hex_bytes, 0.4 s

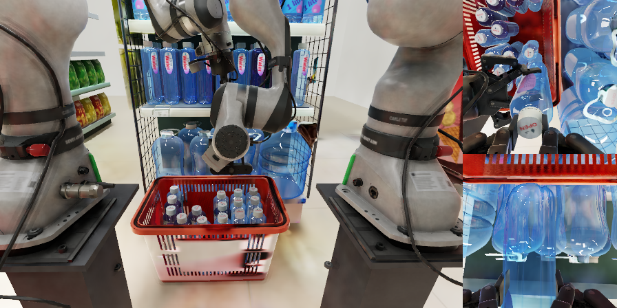R 1 290 787, 0 36 93, -100 2 -1, 57. L 1 168 782, 20 98 -1, 5 0 100, 30. Camera 735, 0 39 92, 100 -1 0

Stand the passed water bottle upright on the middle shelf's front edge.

7F08028048117F280AD05803808802800800800526
